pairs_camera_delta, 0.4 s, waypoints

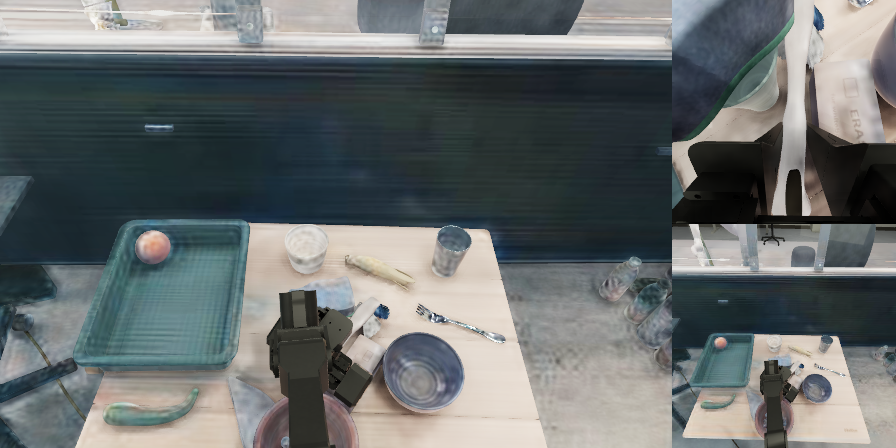R -17 245 841, 19 24 95, 81 51 -29, 20. Camera 828, 2 -67 -74

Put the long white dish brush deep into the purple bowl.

position x=+31 y=-37 z=-51 rotation rx=+5.4 ry=+0.8 rz=+11.8 grip=-20
